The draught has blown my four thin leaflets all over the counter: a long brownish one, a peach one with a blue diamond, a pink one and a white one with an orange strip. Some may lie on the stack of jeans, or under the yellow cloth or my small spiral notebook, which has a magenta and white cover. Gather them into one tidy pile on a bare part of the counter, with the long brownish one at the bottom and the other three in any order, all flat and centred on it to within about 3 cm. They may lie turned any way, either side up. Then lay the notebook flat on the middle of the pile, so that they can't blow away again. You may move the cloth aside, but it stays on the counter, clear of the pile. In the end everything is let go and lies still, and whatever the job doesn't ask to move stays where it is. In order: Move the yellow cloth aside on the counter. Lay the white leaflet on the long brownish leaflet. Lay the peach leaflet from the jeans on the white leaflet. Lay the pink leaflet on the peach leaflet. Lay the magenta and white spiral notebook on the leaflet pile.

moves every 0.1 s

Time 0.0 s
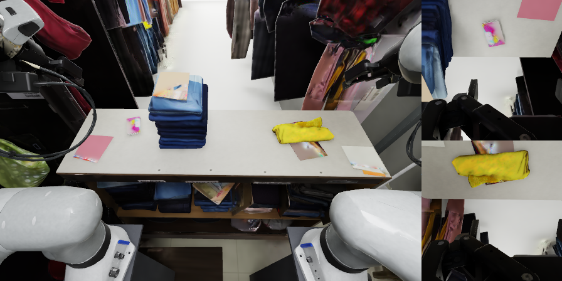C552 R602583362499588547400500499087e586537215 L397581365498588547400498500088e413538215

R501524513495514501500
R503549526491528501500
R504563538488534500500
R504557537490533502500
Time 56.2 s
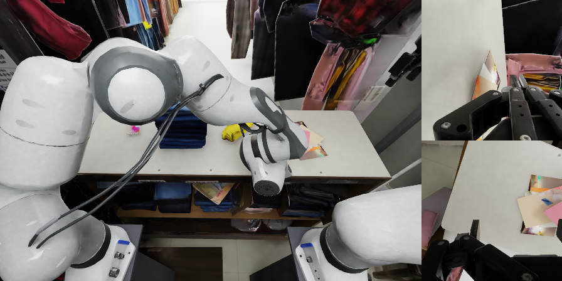C552 R649595382500600500406500467087e600511273 L572656383538535586514406532002e466547319

L551515523500510500498
L541517518500508500498
L524521510500505500498
L514523504
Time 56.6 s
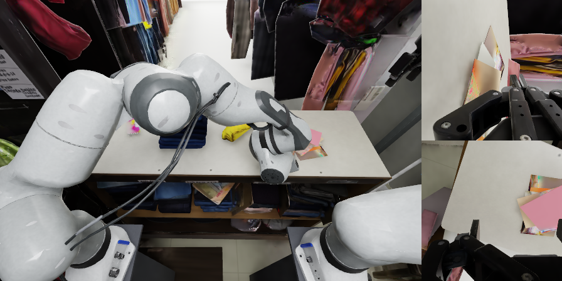C552 R649595382500600500406500467087e600511273 L585663390546535582517406531002e471559324

L505520500
L503512500
L501509500498501502514
L501510499495501504509
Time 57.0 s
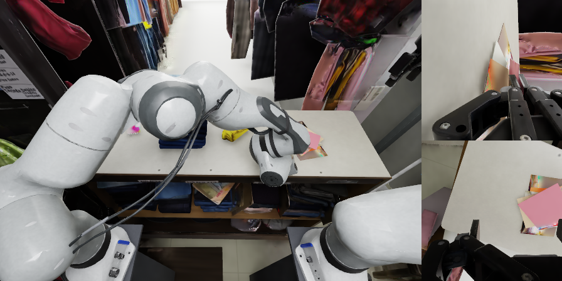C552 R649595382500600500406500467087e600511273 L586667389546537581518407532009e472563325

L501511499492500505518
L501510501492499504508
L493507496495500503508
L484505492
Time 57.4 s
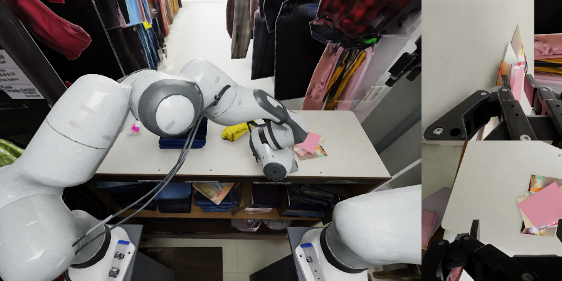C552 R649595382500600500406500467087e600511273 L585670389544546577523411540022e471562326

L474502487
L470499486
L469493486
L471486487
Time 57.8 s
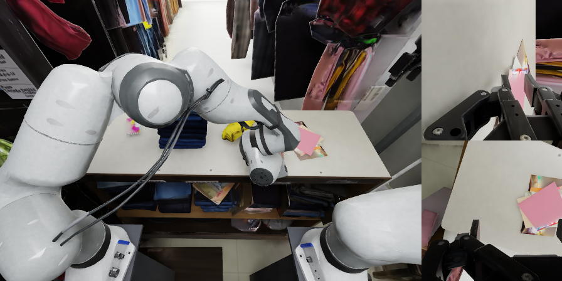C552 R649595382500600500406500467087e600511273 L573668384544546577523411540022e467554325

L484489492
L494497496
L501505500
L501504500
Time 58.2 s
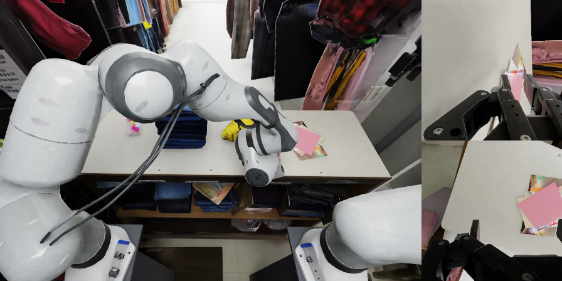C552 R649595382500600500406500467087e600511273 L570666382544546577523411540022e465549323

hold
L501502499
L500502499
hold
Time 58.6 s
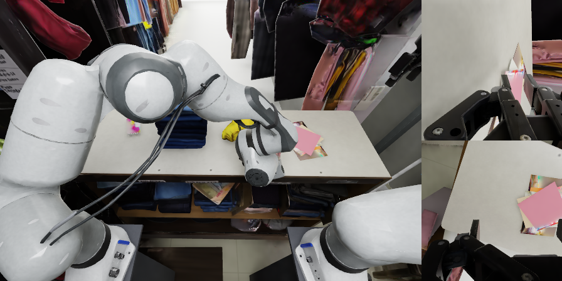C552 R649595382500600500406500467087e600511273 L570667382544546577523411540022e465548322

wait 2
L474491492498490503500
L447481484495480506500
L431471476494476509508
L433470476493477508508
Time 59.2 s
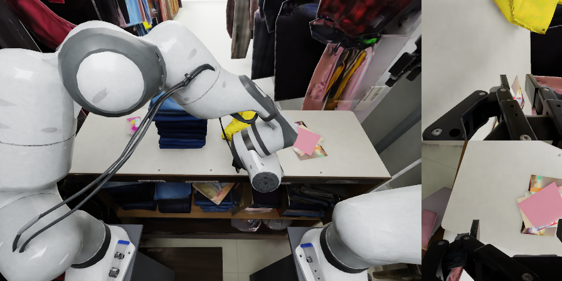C552 R649595382500600500406500467087e600511273 L550659376518554582517416552028e459536315

L434479480491476507510
L434479480489476506505
L434476480488476504509
L434475480487476502505
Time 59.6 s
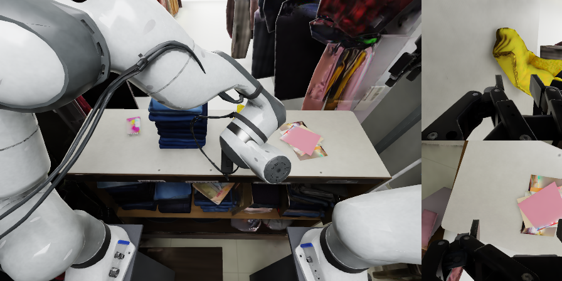C552 R649595382500600500406500467087e600511273 L524650367486567573499426567037e448524304

L434478480485476499509
L434478480484476497506
L434477481485477495508
L435478480485477494505
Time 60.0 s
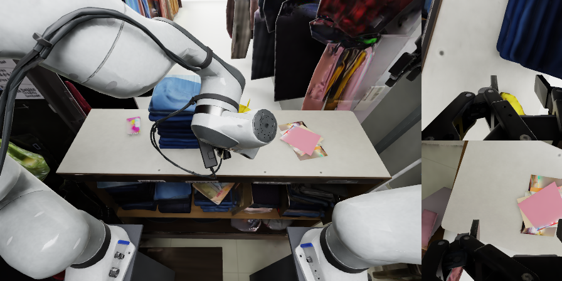C552 R649595382500600500406500467087e600511273 L496640360468581549469442576048e432514288

L436480481486477492508
L435481484486476491505
L435484488487477490508
L436487490488478489505
